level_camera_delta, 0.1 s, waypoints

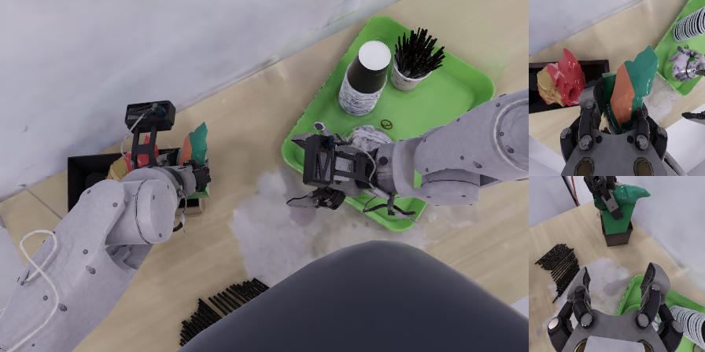R 44 917 237, -88 47 8, 9 -1 100, 94. L -116 930 250, 20 86 47, 97 -25 3, 36. Camera 1096, 0 97 25, 100 0 0

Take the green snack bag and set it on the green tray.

R500500500500500500501 L536499497500506500493
